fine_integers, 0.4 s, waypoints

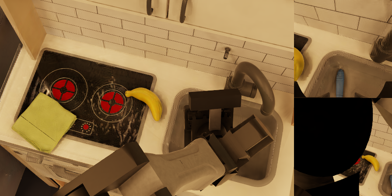R 394 -237 17, 70 27 -66, 35 -94 -2, 46. Camera 100 -195 915, 35 9 -93, 26 -96 0
39365,-23735,1689,-26840,-4702,-12037,4578

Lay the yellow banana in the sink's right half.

37662,-19739,6961,-28544,-8511,-9651,4546
